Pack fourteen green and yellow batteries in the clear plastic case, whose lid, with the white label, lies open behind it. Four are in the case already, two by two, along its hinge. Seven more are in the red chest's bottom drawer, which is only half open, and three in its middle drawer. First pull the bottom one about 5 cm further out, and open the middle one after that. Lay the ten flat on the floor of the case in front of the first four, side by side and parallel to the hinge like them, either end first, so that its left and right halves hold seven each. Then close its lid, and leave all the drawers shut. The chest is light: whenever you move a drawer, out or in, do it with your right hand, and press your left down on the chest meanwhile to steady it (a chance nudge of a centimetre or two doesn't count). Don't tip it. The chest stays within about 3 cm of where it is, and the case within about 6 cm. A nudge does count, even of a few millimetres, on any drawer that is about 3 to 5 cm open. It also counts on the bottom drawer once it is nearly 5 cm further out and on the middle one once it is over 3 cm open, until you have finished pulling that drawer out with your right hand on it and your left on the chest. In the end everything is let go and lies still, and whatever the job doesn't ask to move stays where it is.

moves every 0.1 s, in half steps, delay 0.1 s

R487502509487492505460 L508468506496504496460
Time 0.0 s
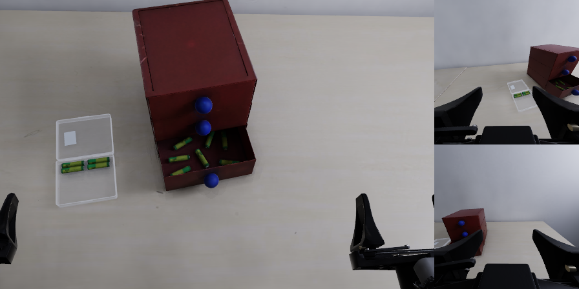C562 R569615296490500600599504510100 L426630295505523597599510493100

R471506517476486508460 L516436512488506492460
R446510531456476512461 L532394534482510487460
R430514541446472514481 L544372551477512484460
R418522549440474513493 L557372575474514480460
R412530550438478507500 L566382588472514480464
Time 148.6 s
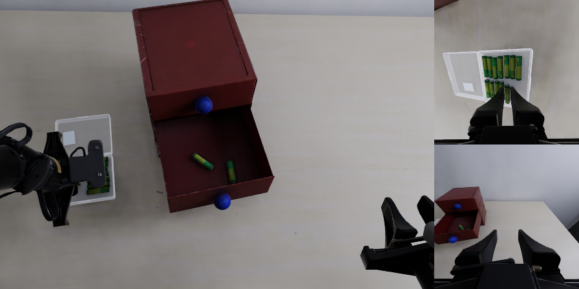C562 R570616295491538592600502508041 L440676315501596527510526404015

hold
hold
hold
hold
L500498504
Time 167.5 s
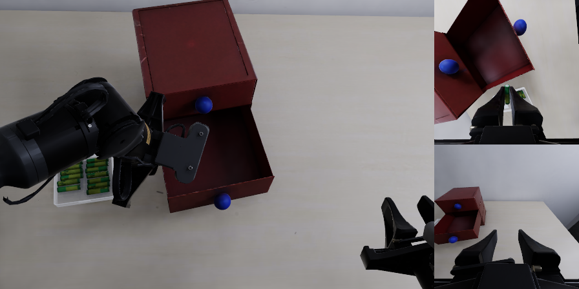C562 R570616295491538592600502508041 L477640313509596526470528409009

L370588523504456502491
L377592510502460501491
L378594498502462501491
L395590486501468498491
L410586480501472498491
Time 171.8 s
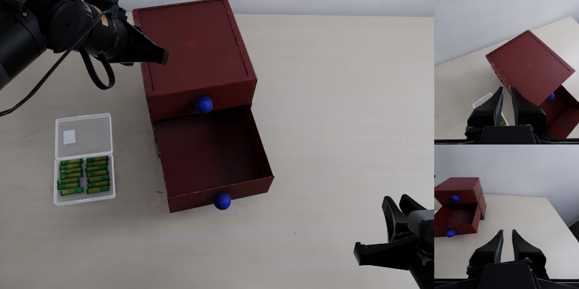C562 R568622297489549586599497515016 L479617353524581554592499461016

R455572527460470451500 L588490566501476458500
R440576535468466433500 L571504551501482467500
R421582541474454418500 L564516543502484470500
R399572533493444416500 L541522520501492480500
R384562527506438420500 L527518509502496487500
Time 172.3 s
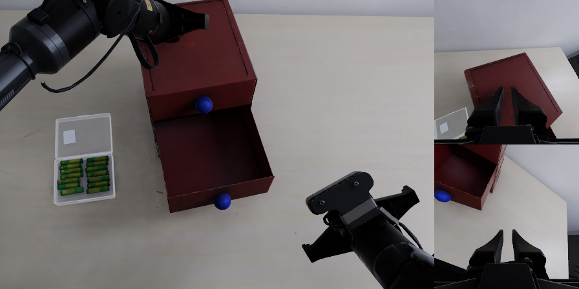C562 R552640304494575566580464548016 L492620366532576557595478476016

R376552512519438434500 L518512500504498493500
R377544501525442445500 L515510496503500495500
R407528494525452463500 L513508495
R432516493522462473500 L511510492
R460506496516480486500 L509512491
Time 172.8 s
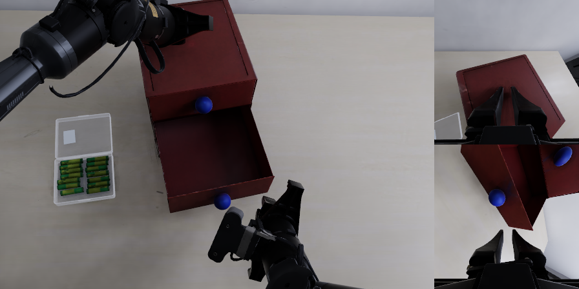C562 R526652303495571570529434569016 L494623368534573559594475477016

R478502500511494492500 L510510489
R491496504505500498500 L508510488
R500494504 L508510488
R504492506504504500500 L508510488
R506494505505504498500 L508510488
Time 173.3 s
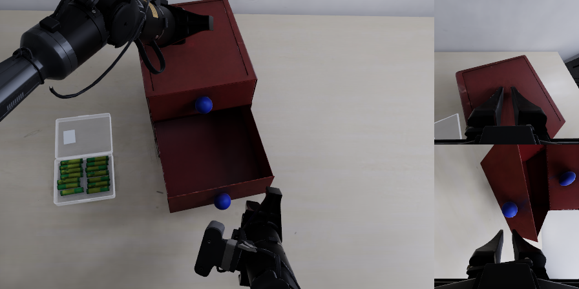C562 R521654302492569572521431569016 L494623368534573560594475477016

R506494505 L508512488
R506492505 L508510488
R506492505 L508510488
R505492507 L508510488
R505492507 L508510488
R508492506 L508510488
R508492506 L507510490
R508492506 L507510490
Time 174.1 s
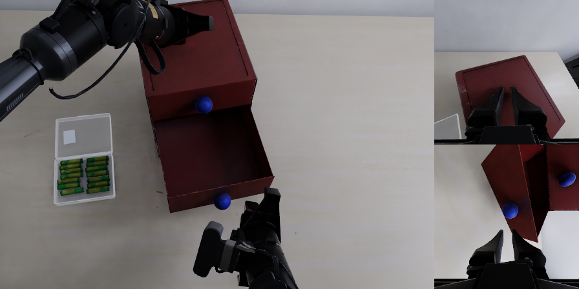C562 R521654302492569572521430569016 L494623368534572560594475477016

R508492506 L504510491
R508492506 L504510493
R506494505 L504510493
R503496504 L504510493
L504510493
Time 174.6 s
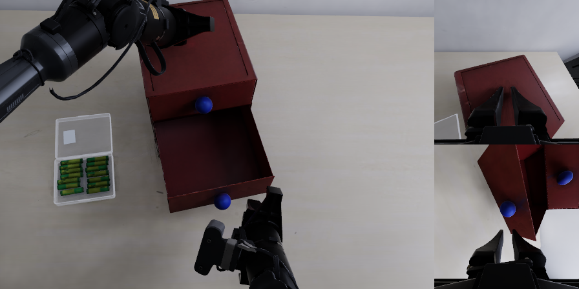C562 R522653303494568573522429567016 L494623368534572560594475477016

L504510493
L504508493
L501508494
L500508496
L500508496
L500508496
L500508496
L500508496
L500508496
L500508496
L500508496
L500506496
L501506498
L501506498
L501506498
L501506498
L501506498
L501506498
L501506498
L501504498
L501506498
L499504497
R496502512 L501516498
R492504525 L501526498
R489502539 L501526498
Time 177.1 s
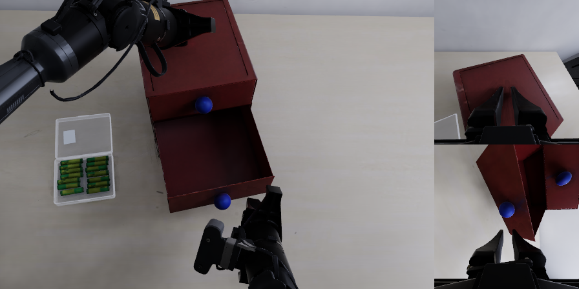C562 R521653304494567574521428566016 L495623367535572560594475476016

R487502545 L501524498
R484502559 L501524498
R480502573 L500524500
R479502583 L501524498
R478502585 L501524498
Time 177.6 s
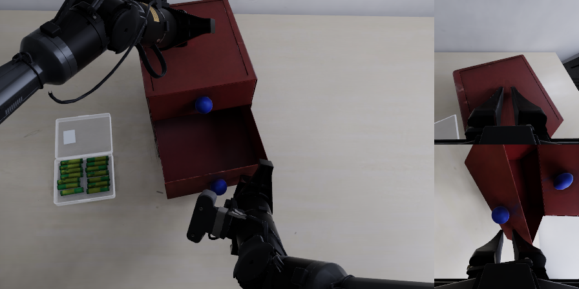C562 R519653316495567574523429566016 L495623367535571561594474476016

R478502585 L501524498
R477500587 L501524498
R478500585 L501524498
R478500585 L501524498
R482500567 L501524498
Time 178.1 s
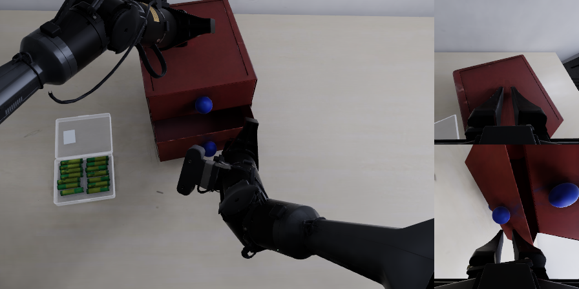C562 R514654334495567574523429566016 L495623367535571561594474476016

R486502551 L500524500
R489502535 L501524498
R491502531 L501524498
R495500520 L501524498
R497500510 L499524497
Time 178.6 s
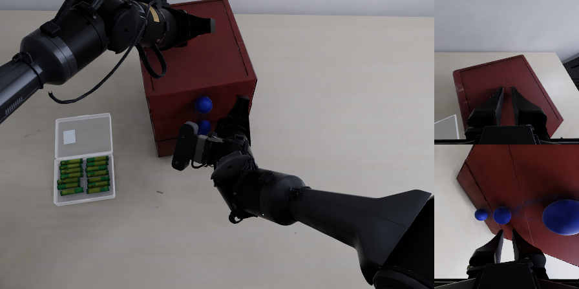C562 R512654343495567574521429567016 L495623367535571561594474476016

R496500507 L499524497
R496500507 L499524497
R498500499 L499524497
R501500489 L499524497
R506500474 L499508497
R509502460 L499492497
R537478458497510510500 L499488497
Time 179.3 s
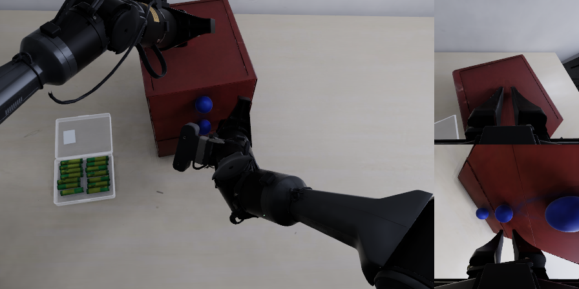C562 R512655341495568573522429567016 L495623367535571561594474476016

R563456464499520515500 L499482502
R598430473499534524500 L496476507
R626418480498544530500 L496470512
R643416473497548537500 L496472513
R645422460497548538500 L495472515508498497500
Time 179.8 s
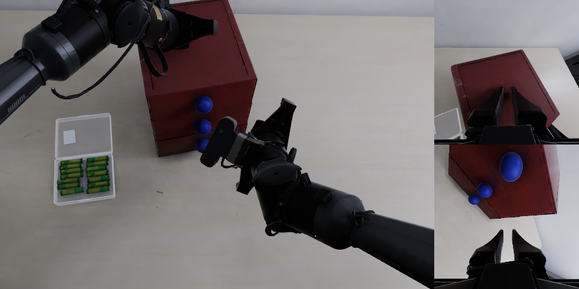C562 R528642336498567574544434561016 L496623365534576556594475477016

R628436450498544539500 L495472515509498496500
R611446443499538538500 L495472515509498496500
R578464451499528533500 L494474517508498497500
R553478461502522528500 L494472517508498497500
R531488473500512518500 L494472517509498496500
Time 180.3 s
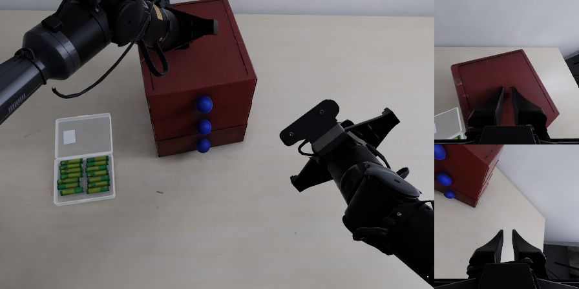C562 R553628327504567575575449542016 L496623365534576556594475477016

R521492479500504509500 L494472517509500496500
R513496487 L496472518510500498500
R506500492 L494472517510498498500
R503502495 L494472517510498498500
R502502496 L494472517510500498500
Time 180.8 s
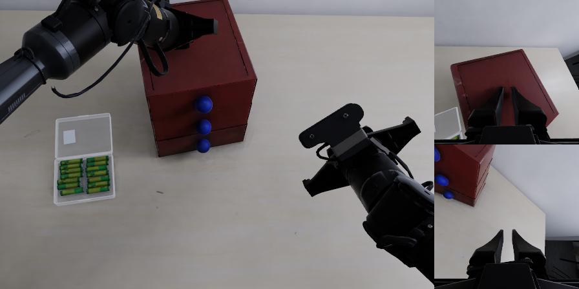C562 R556627325503567574579453539016 L496622364534576555594474478016

R502502496 L494474517510500498500
R502502496 L494474517510500498500
R500502496 L494472517510500498500
R500502496 L494472517510500498500
L494474517510500498500
L494472517510500498500
L494472517510500498500
L494474517510500498500
L494472517510500498500
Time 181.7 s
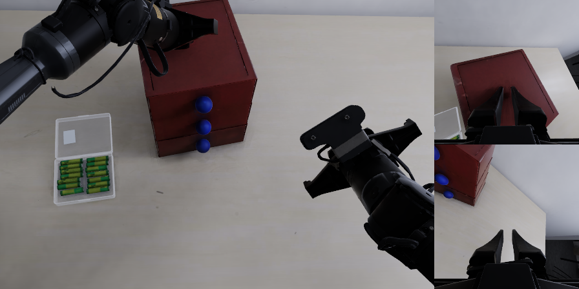C562 R557627324503567574579453539016 L496622364534576555594474478016

L494472517510500498500
L494472517510500498500
L494474517510500498500
L494472517510500498500
L494474517510498498500
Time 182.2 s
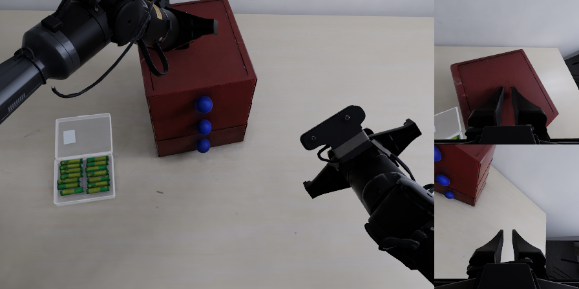C562 R556627324503567574579453539016 L496622364534576555594474478016

L488452516510498498500
L479432516510498498500
L434424512505494503500
L393420509504490506500
L354428501500486509500
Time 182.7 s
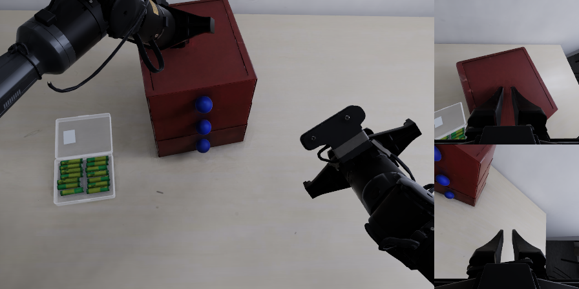C562 R556627324503567574579453539016 L492621363531580551595476479016

L339434492499484511500
L341462479494484513500
L345486475491484513500
L360520477485486513500
L372544483480486513500
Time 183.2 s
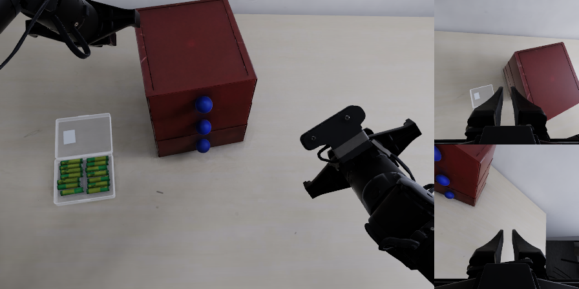C562 R556627324503567574579453539016 L462620357518589541598484492016

L388566491479488512500
L402582496477488511500
L412602497475490510500
L418610495473490509500
L420610490472490506500
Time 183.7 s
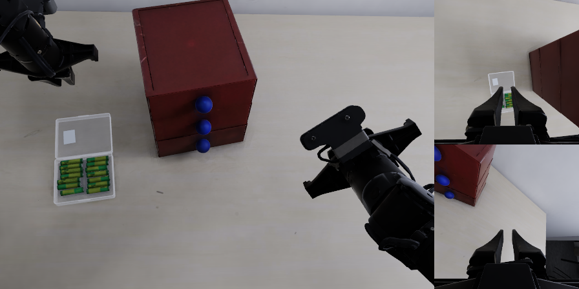C562 R556627324503567574579453539016 L443641351508598517600491503016

L420608485472490506500
L436594489478492505500
L451582496482494505500
L466550510491498504500
L474524521498500504500
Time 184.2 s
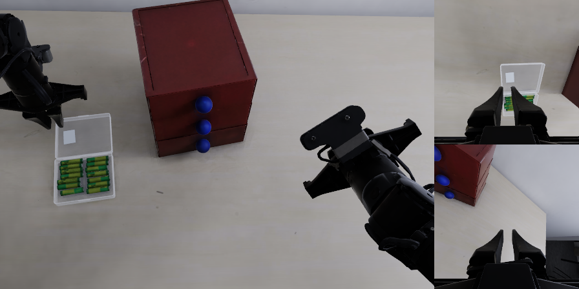C562 R556627324503567574579453539016 L433665344505599491599496510016

L478506527
L479500530510500503500
L478494531513500502500
L480488532514500503500
L479486534514500503500
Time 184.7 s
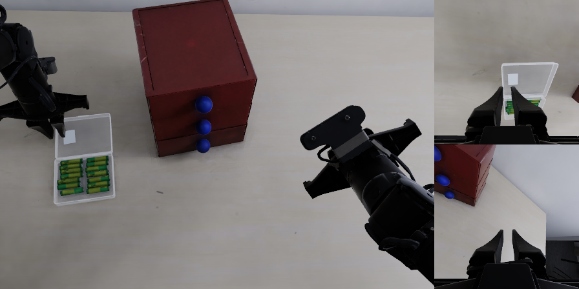C562 R556627324503567574579453539016 L433670342505599485599496510016

L480484535514500503500
L480484535516500504500
L480484535516500504500
L480482535516500504500
L480482535516498504500
L480482535516498504500
L480482535517500502500
L481482533514500503500
L481482533514500503500
L480482535516500504500
L500500500500500500500
hold
L496498504
L495492515506500501500
L491488522511500501500
L491488522511500501500
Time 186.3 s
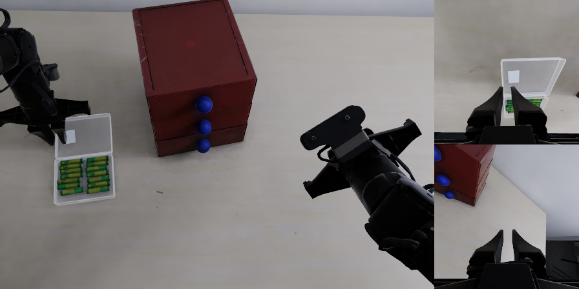C562 R556627324503567574579453539016 L433672340505598481599497510016

L492488521511500501500
L491488522511500501500
L491488522511500501500
L491488522511500501500
L484488537513498502507
L477488551513498504507
L476496553513500504500
L473504545511500505500
L476512530509500504500
L479514523509500504500
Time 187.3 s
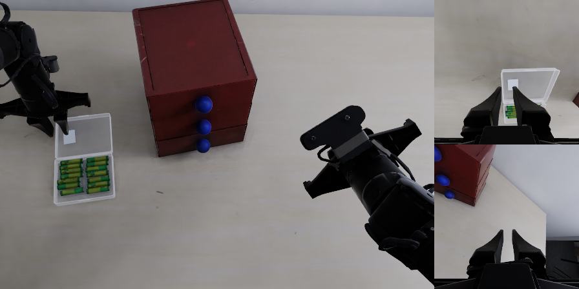C562 R556627324503567574579453539016 L432673345505599484599497510022

L482512522509500504500
L484512519507500504500
L484508514505500503500
L484502514505500503500
L484498514507500504500
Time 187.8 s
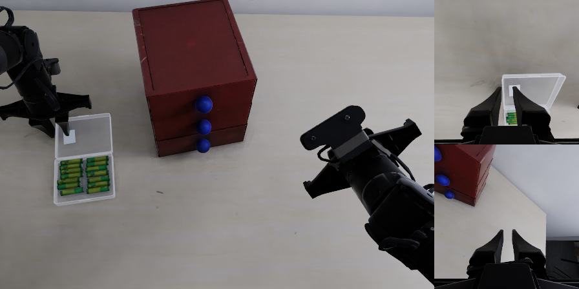C562 R556627324503567574579453539016 L432676346504599485599497511022

L484496514507500504500
L484496514507500504500
L486496515505500503500
L486496515505500503500
L486496515507500504500
L485494517508500502500
L485494517508500502500
L486494515507500504500
L486494515507500504500
L486494515507500504500
L481496515508500502477
L479496516508500502477
L477496515505500503491
L479496516505500503500
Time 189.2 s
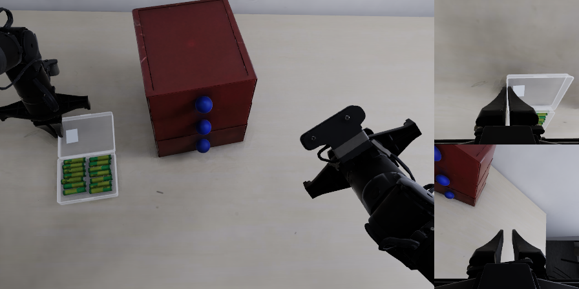C562 R556627324503567574579453539016 L431676346504599485599497511002

L479496514507500504500
L480496517508500502500
L483492516514500503498
L482488513521500506498
L482478513538500510498
L482472513550500511498
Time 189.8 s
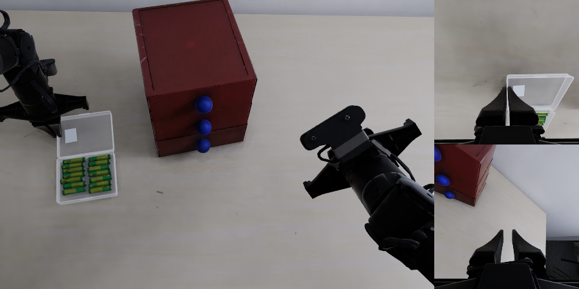C562 R556627324503567574579453539016 L430676346504599490599497512002

L485466513558502513498
L488462514564502514498
L492462512566502515498
L493462510566502515498
L495466506561504512499
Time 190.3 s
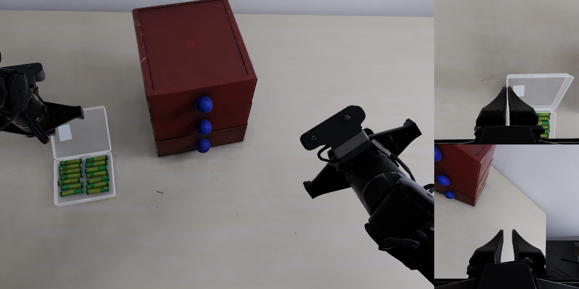C562 R556627324503567574579453539016 L429671344495596527599501513002

L494470508550504511499
L501476507538504505498
L504482506531504504498
L503486504523500503498
L504488504515500501498
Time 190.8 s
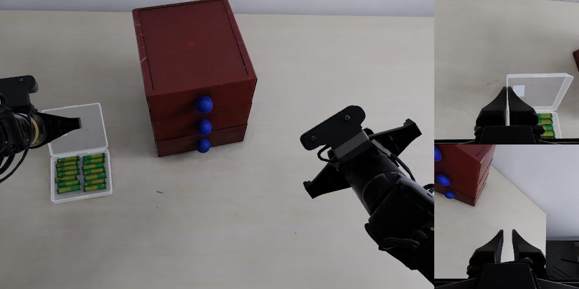C562 R556627324503567574579453539016 L428667343488584553599505515002

L504490506509500500498
L504492506
L503494504
L503494504
L503494504
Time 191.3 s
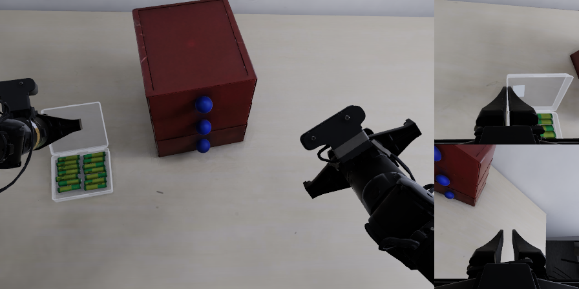C562 R556627324503567574579453539016 L428667344487582556599505515002

L503494504
L503494504
L503494504
L503494504
L503494504
L503494504
L503494504
L503494504
L503494504
L503494504
L503494504
L503494504
L503494504
L503494504503502499515
L503494504503502499515
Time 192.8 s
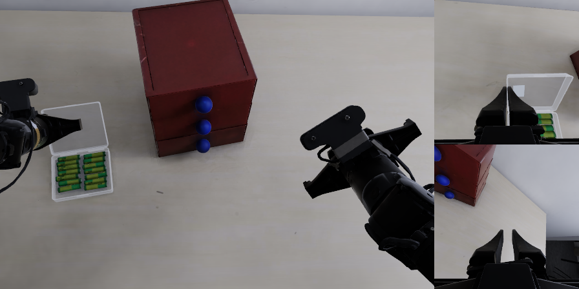C562 R556627324503567574579453539016 L428667344487581557599505516004

L503494504503502499511
L504492506
L504492506
L504492506
L504492506
L502488510496504496500
L500486509491504496500
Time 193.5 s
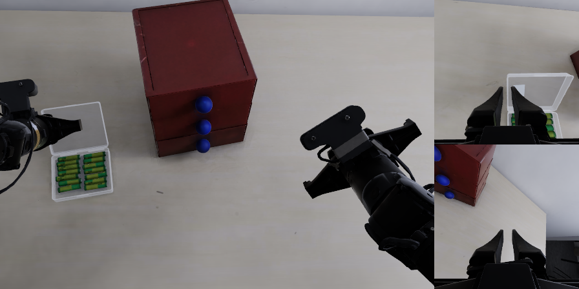C562 R556627324503567574579453539016 L428667343487582556599505516016

L505482513490506493500
L499480515488502492500
L502482514488502492500
L501484512479502492500
L499484506467502490500
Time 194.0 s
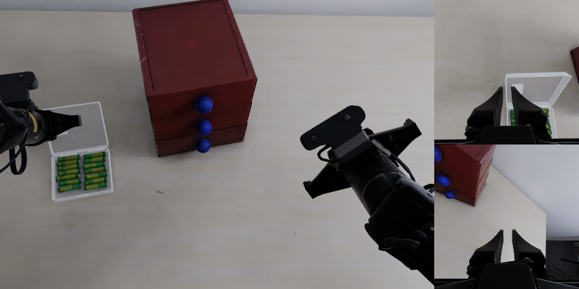C562 R556627324503567574579453539016 L429666343491588546599503514016

L500486504459504488500
L502490501453504488500
L500492500450504489500
L497494501454502489500
L496494503456502489500
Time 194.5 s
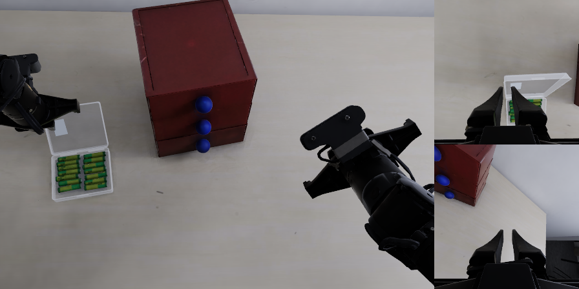C562 R556627324503567574579453539016 L429664343498599516599500511016

L496496504474502494500
L495496506488500496500
L494496508
L494494513
L493492514
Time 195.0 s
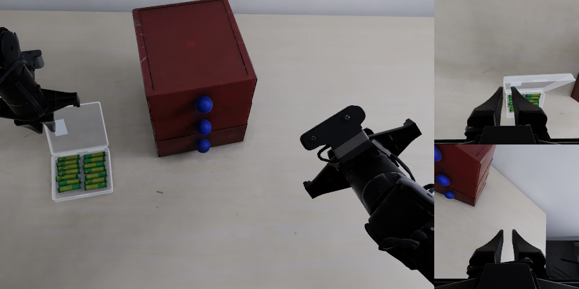C562 R556627324503567574579453539016 L430665342501600499599499511016

L494494513
L494494513
L494494513
L494494513
L494494513
L494494513
L496494509
L497496505
L498498504
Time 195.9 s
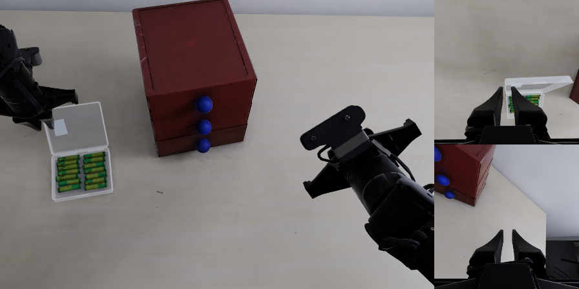C562 R556627324503567574579453539016 L429664343502600500599498512016

L498498504
L500498504
hold
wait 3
L498504499500500500483
L496508498500500500483
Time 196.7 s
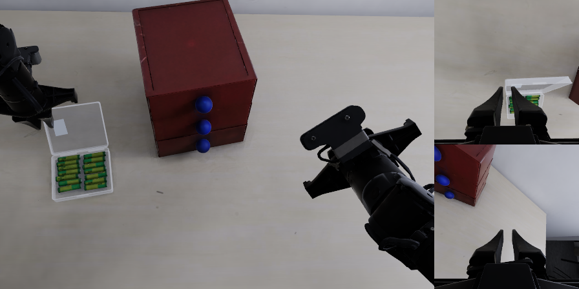C562 R556627324503567574579453539016 L429664344502600501599498512010

L496508498
L497508496
L497508496
L497508496
L498506495504500500498
L497504492508500502498
L499500488518500504498
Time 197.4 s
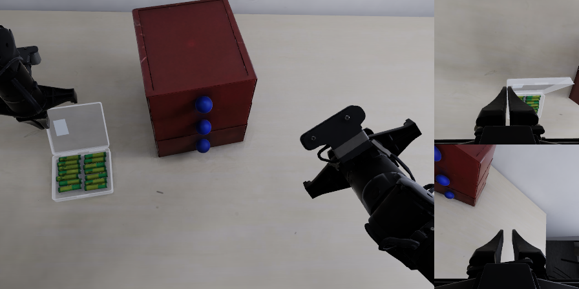C562 R556627324503567574579453539016 L429664344502600502599498511002

L500498487526498506498
L502496483531498509498
L503496481535500511498
L503496481537500512498
L503496481537500512498
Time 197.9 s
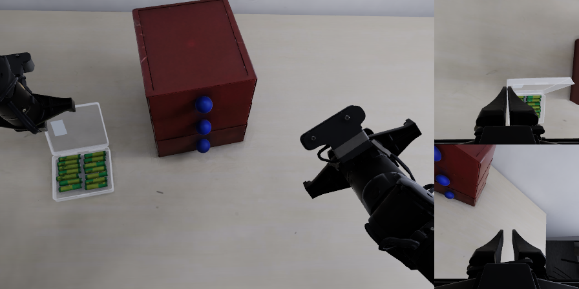C562 R556627324502567574579453539016 L429662341498597522599499513002

L503498481539500511499
L502498483541500512499
L503502486528502507499
L504504488514502503499
L503506490
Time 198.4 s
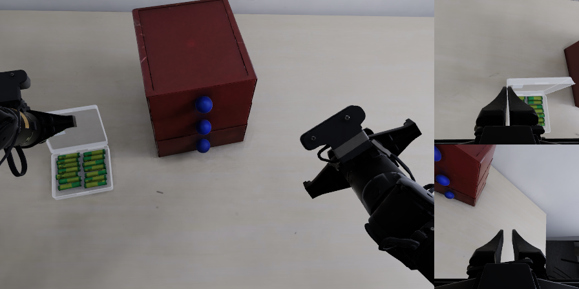C562 R556627324503567574579453539016 L429660338491588546599502515002

L503506490
L501506489
L501506489
L501506489
L501506489
L501506489
L501506489
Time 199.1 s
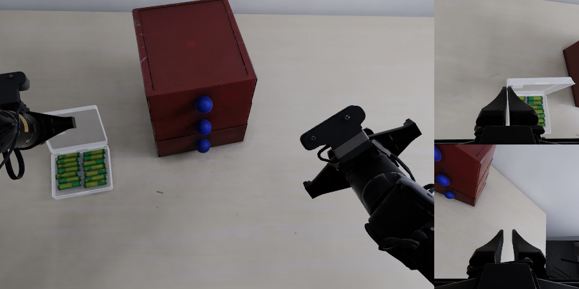C562 R556627324502567574579453539016 L429660338491587548599502514002

L500506491
L500506491
L499506493
L499506493
L499506493
L499506493
L499506493
L499506493
L501506494
L501506494
L501506494
L501506494496500500517
L499506493496500500517
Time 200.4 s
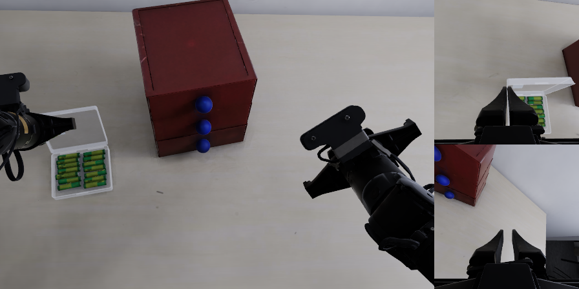C562 R556627324502567574579453539016 L429660338492587548599502514004

L500504496497500501511
L503494508
L505490513
L504490515
L506484501
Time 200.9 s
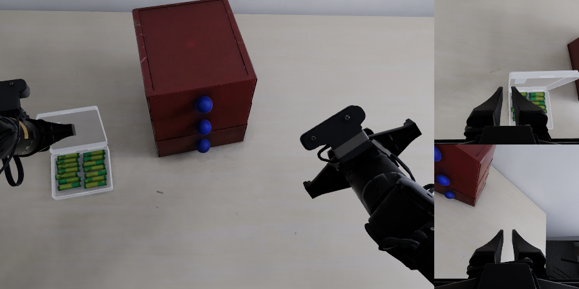C562 R556627324502567574579453539016 L429662335491589545599503515017

L509478487
L509456496496498503500
L507432513488494505500
L509422540479492503500
L510422556473492500500
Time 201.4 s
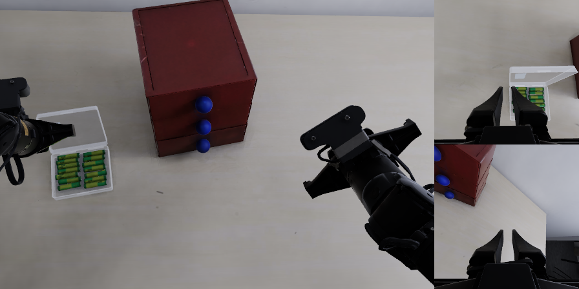C562 R556627324502567574579453539016 L429658333487592538598507517017

L510448570466496492500
L506476574461498489500
L508506569463504480500
L515524565467510472500
L515536546474510476500
